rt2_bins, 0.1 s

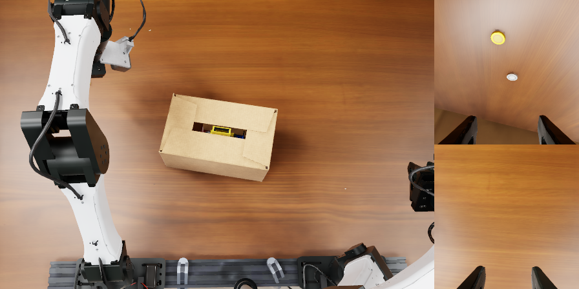R 199 -374 191, 77 2 -64, 2 -100 -1, 35. L 456 346 141, 6 47 -88, -97 -18 -16, 46. Camera 29 37 896, 30 -1 -95, -1 -100 0

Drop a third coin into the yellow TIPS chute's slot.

0 128 128 128 128 128 128 157 132 133 121 127 136 124 126
